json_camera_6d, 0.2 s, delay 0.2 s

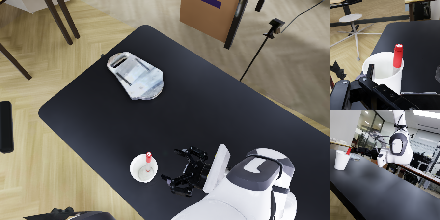R 8 165 689, -88 -23 42, 44 -71 54, 89. Camera 838, 0 -45 -89
{"arm": {"position": [0.008, 0.165, 0.689], "rotation": [-0.175, -0.664, -0.727, 0.443, -0.713, 0.544], "gripper": 0.089}}

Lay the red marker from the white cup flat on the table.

{"arm": {"position": [-0.039, 0.152, 0.709], "rotation": [-0.183, -0.667, -0.722, 0.445, -0.711, 0.545], "gripper": 0.089}}
